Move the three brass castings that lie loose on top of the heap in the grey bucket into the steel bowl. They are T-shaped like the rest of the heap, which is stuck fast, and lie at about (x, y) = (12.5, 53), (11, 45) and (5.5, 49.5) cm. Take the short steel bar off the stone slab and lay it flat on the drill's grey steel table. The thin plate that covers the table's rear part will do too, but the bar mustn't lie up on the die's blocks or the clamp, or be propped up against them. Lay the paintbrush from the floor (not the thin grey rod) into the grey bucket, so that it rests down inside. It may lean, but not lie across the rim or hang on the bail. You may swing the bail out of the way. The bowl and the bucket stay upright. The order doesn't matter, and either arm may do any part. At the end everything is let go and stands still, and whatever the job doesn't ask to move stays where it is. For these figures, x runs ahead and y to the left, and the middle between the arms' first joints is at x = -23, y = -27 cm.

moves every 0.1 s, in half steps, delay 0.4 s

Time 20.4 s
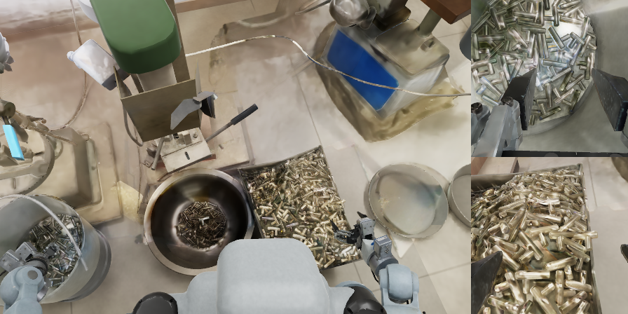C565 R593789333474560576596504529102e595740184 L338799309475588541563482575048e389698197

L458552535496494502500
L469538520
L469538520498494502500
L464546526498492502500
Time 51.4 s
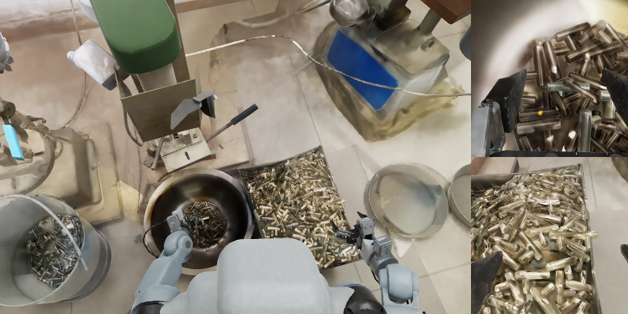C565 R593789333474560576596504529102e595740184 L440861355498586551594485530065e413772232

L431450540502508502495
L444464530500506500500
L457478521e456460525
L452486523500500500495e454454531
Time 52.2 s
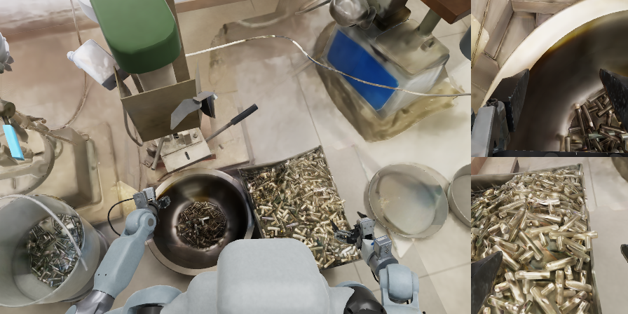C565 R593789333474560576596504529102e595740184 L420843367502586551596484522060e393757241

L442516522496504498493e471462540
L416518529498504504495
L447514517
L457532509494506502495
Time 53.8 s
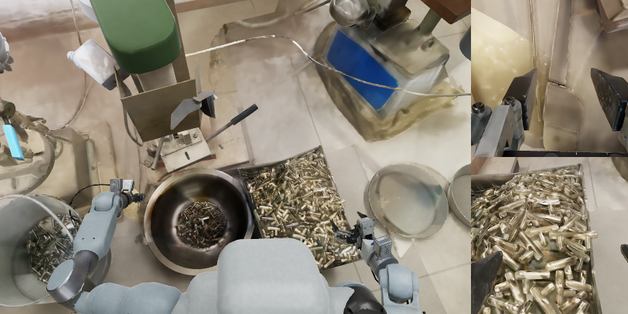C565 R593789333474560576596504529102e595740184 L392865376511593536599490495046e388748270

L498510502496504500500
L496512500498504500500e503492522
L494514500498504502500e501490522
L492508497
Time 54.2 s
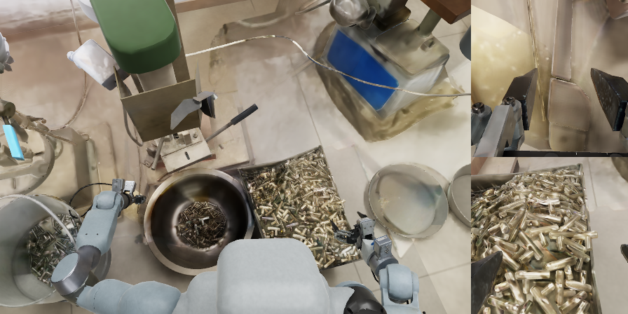C565 R593789333474560576596504529102e595740184 L393868375512594532599491490046e389748274

L494500502
hold
hold
hold
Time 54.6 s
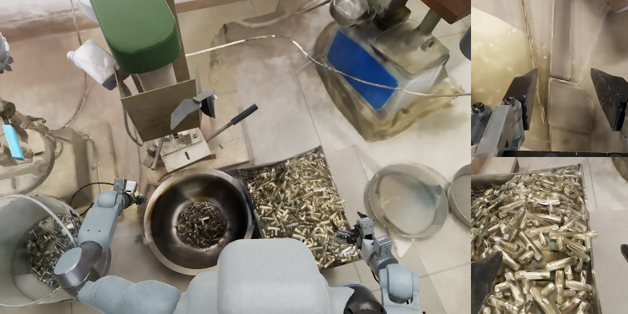C565 R593789333474560576596504529102e595740184 L393871375512595531599492488046e390748277

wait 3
L501518508500502500489
L505536516500502500489
L507540516498502500489
L499534512498500500495
L491524509
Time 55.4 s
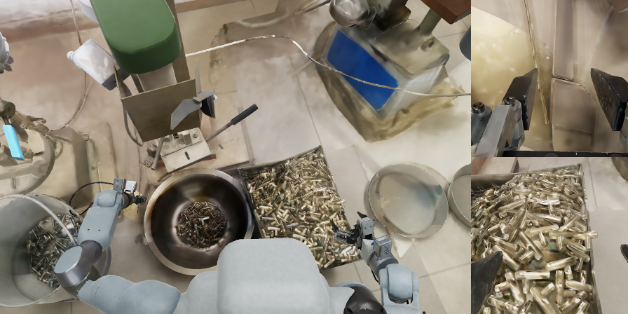C565 R593789333474560576596504529102e595740184 L393873376512594531599492487041e392749280

L494520506
L498514504
L500510504
L498504502500500500473
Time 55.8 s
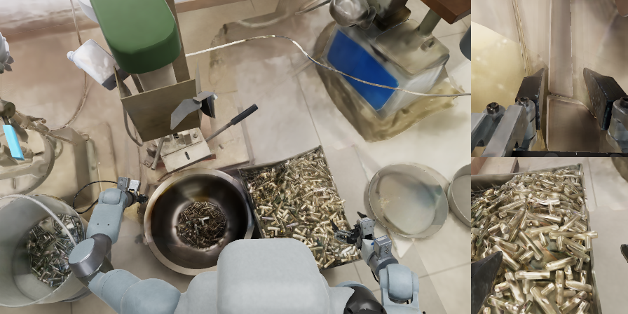C565 R593789333474560576596504529102e595740184 L394878379513595530599491486034e397752284

L498502500500500500473
L498500500502500502482
L500500500502500502487
L502500500500500500487
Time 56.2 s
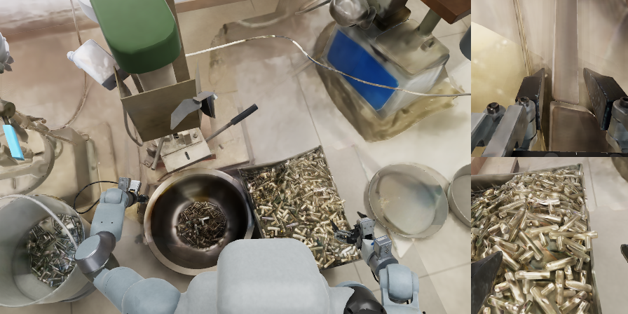C565 R593789333474560576596504529102e595740184 L394880379513595530599491487026e399754286

L500500500500500500487
L500488500
L500476500
L485458491502490506490
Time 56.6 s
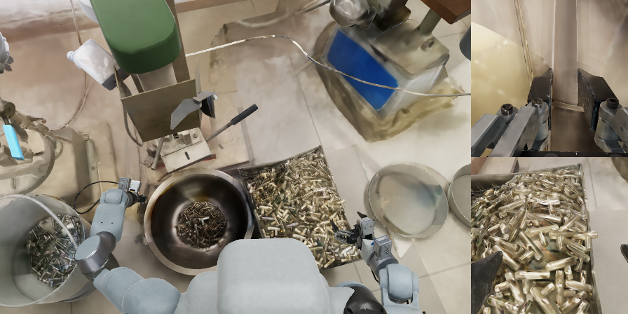C565 R593789333474560576596504529102e595740184 L394880379512594530599491486021e399754286

L469448480501480514490
L479462479501484512490
L501478492502492506490e479482481
L500490494500494504490e486484495
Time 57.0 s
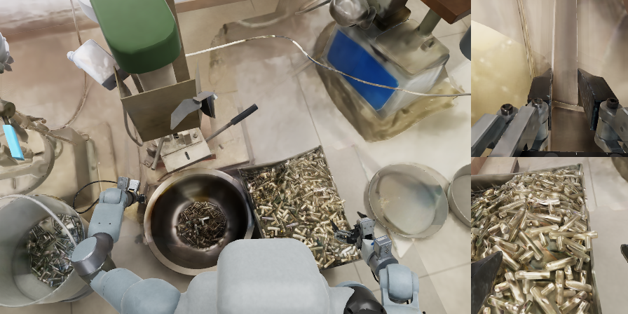C565 R593789333474560576596504529102e595740184 L391876379509595531599494490021e396752283

L488490493500496506490
L490492495502494506490
L492494494500494504490
L494494494500494504490
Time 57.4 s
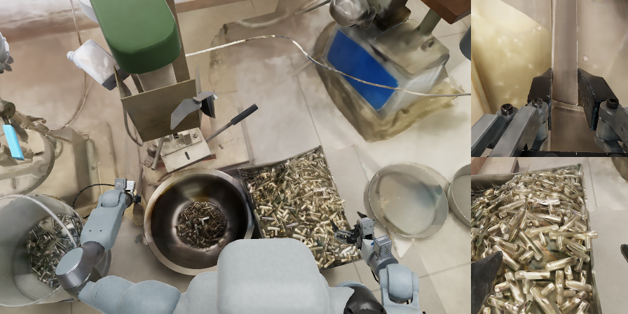C565 R593789333474560576596504529102e595740184 L387871376499595531600501500021e390748276

L490492495502494504490
L498496496e492486503
Le494486508
hold
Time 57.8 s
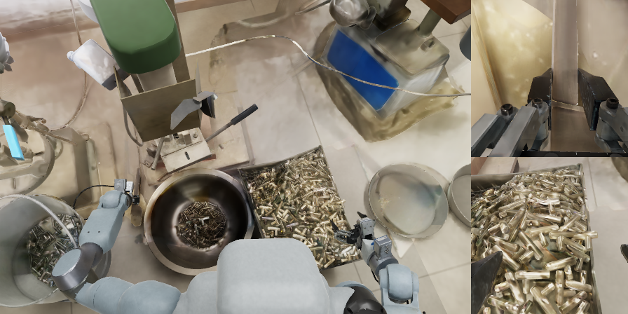C565 R593789333474560576596504529102e595740184 L385870375494595531600505505021e389747275

hold
hold
hold
hold
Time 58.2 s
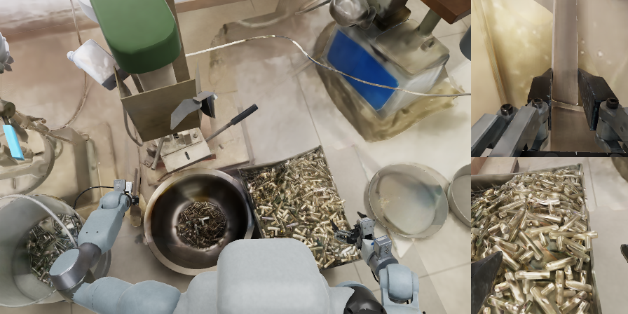C565 R593789333474560576596504529102e595740184 L385870374493595532600505506021e388746275

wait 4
L499456482
L500414462
L501392454
L517396455
L517398453
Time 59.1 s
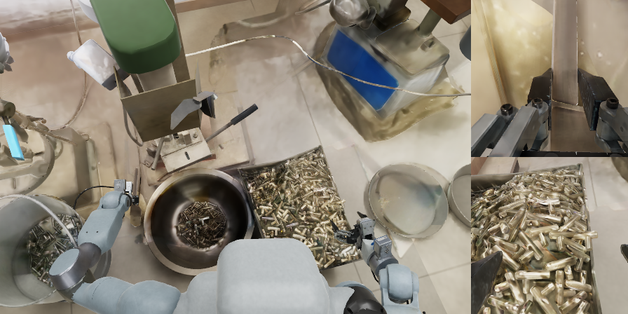C565 R593789333474560576596504529102e595740184 L385867373493595531600505506021e385742272

L511396451
L509396450502502498490
L509398448
L505400446502500498490
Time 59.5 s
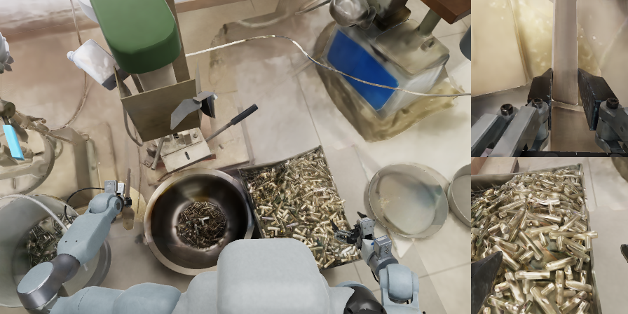C565 R593789333474560576596504529102e595740184 L383845364493595532600505507021e376726261

L505400448
L503400446502500500490
L503400446504498500490
L504404440504498498490
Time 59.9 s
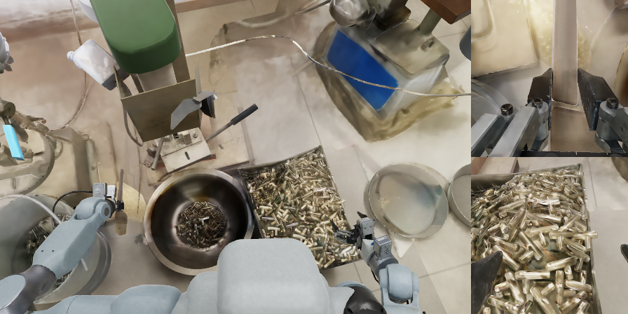C565 R593789333474560576596504529102e595740184 L383824353494594533600504508021e371704252

L504404440
L498402440504498500490e552364463
L496404442506496500490e565368462
L490412433504494498490
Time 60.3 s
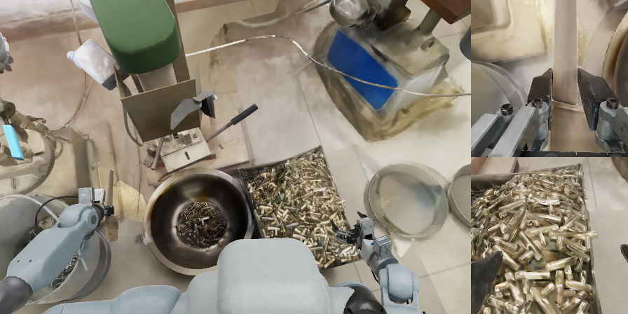C565 R593789333474560576596504529102e595740184 L382803343493593536599504510021e374678243

L482412435506492498490
L466414436510490501490
L458420435510488499490
L450442443510488499490
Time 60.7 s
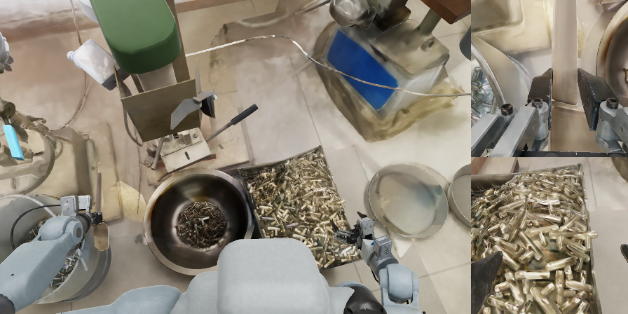C565 R593789333474560576596504529102e595740184 L380783331492592539599503514021e386654234

L445460454512488501490
L443470458512488501490
L462480474506492500490
L455488477506492500490
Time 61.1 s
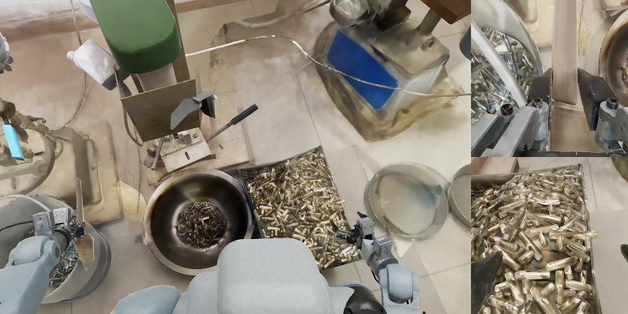C565 R593789333474560576596504529102e595740184 L371766318489588546598501522021e401640221

L444494474510490501490
L422494465514484503490
L449496477508490501490
L451506481506492500490e490508501
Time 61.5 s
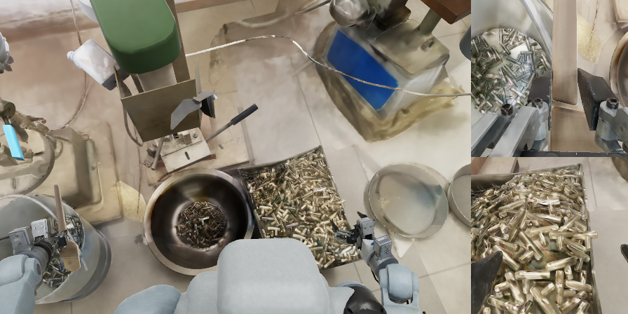C565 R593789333474560576596504529102e595740184 L364763313487586550596499527021e405639216

L441512482508492501490
L426520473508490501490
L449512483506492500490
L455522485
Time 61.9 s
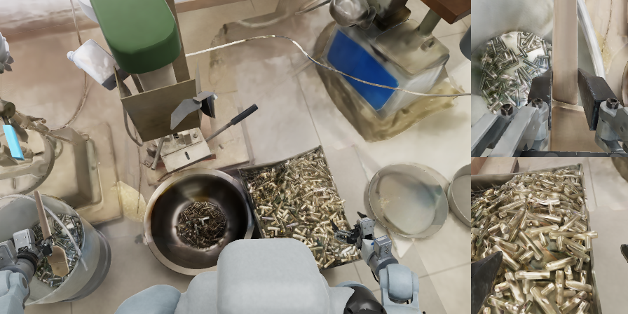C565 R593789333474560576596504529102e595740184 L353762309482581555594498534021e404641213

L449534487504498500490
L437544482
L455528485
L464534492498502500490
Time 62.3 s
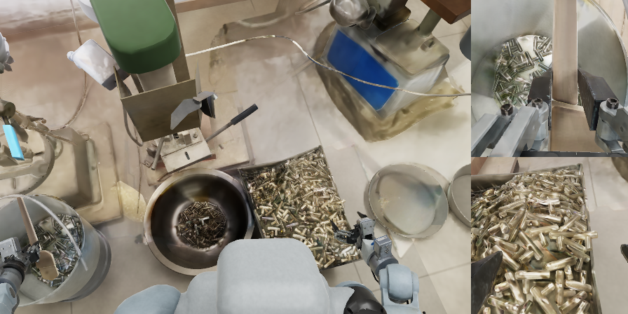C565 R593789333474560576596504529102e595740184 L343766305479579557592496538021e400645214

L464550496496508500490
L458566491494508500490
L466540492
L474542494492506499490
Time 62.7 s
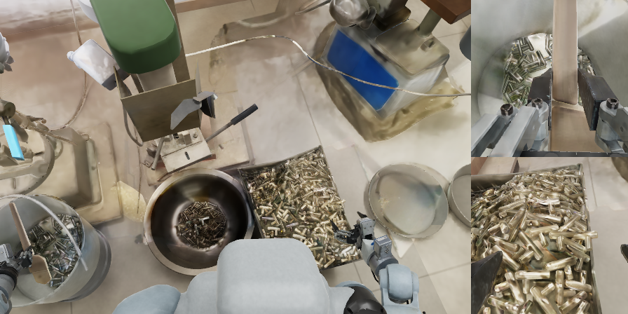C565 R593789333474560576596504529102e595740184 L334773303479579558592496538021e393651217

L478556501490512499490
L478572501488514499490
L480546497492508499490
L482546497490508499490e476526537
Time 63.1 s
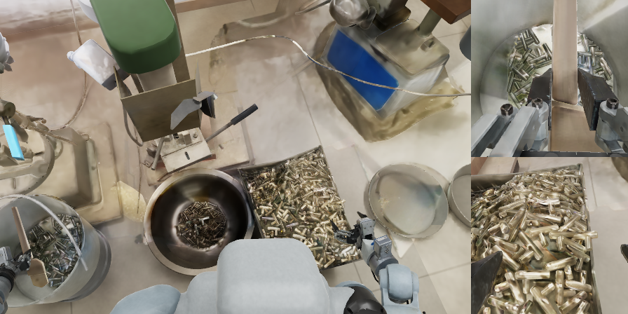C565 R593789333474560576596504529102e595740184 L328783302482581556594497534021e387658222

L484560499486514501490e471536546
L488576503486518499490
L488546501492510499490
L482544499490508501490
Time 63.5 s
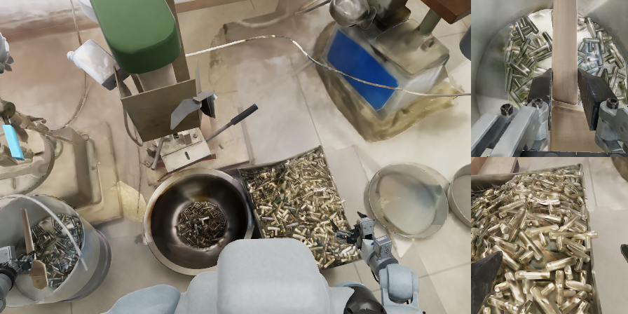C565 R593789333474560576596504529102e595740184 L325794302487585552596498527021e381665228

L482560499486512501490
L488574507486516499490
L488544503492510499490
L484544501492508499490
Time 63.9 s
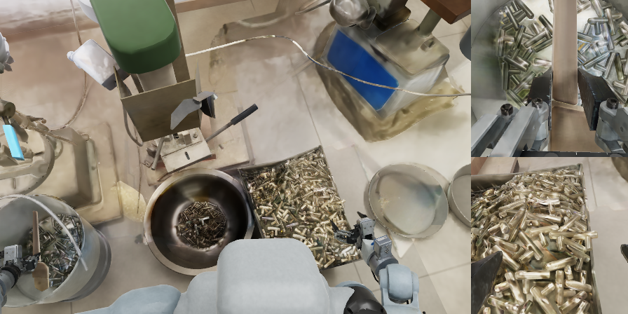C565 R593789333474560576596504529102e595740184 L324806303492589546598500518021e376673235

L486554499492508501490
L492558503492508499490
L490546499494506500490
L486526495
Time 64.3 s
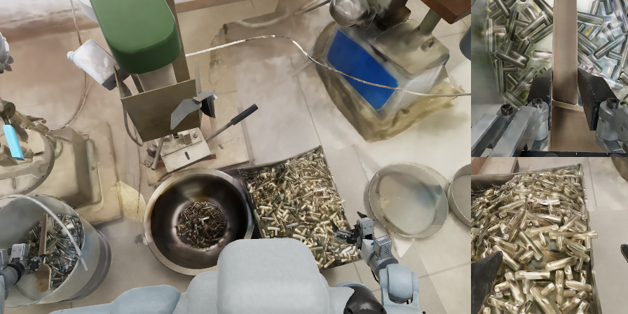C565 R593789333474560576596504529102e595740184 L322818304496592539600500509021e373683241

L492522495498502502490
L494524496
L498526496
L496520496
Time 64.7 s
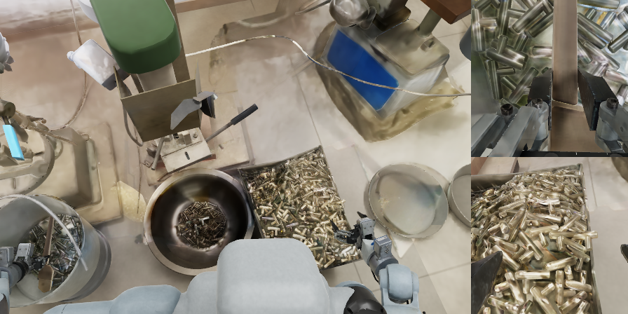C565 R593789333474560576596504529102e595740184 L322827305498593536600500505021e371691245

L494516496498500500490
L496510498
L498510496
L498512496
